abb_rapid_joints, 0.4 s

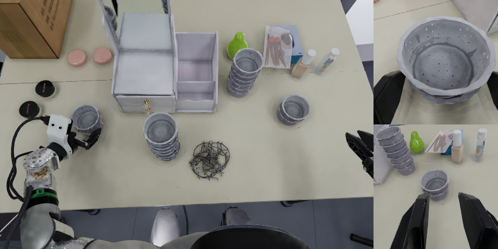R joints 10 -52 -49 -19 59 59 34, 267 -295 172, 87 32 -38, 27 -94 -19, 29. L joints -14 70 -20 41 -59 -3 -44, 314 354 32, 81 -29 -50, -33 -94 1, 79. Camera 70 62 694, 37 2 -93, 5 -100 0
T_ROB_R: MoveAbsJ [9.5,-51.8,-49.0,-19.3,59.1,59.3,34.3], vmax, fine, tool0;
T_ROB_R: g_MoveTo 29.1;
T_ROB_L: MoveAbsJ [-14.1,70.3,-20.3,41.5,-58.8,-2.9,-44.1], vmax, fine, tool0;
T_ROB_L: g_MoveTo 78.8;

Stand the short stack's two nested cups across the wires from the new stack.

T_ROB_R: g_MoveTo 30.2;
T_ROB_L: MoveAbsJ [-19.0,68.0,-22.1,44.6,-56.4,-1.6,-43.8], vmax, fine, tool0;
T_ROB_L: g_MoveTo 79.8;
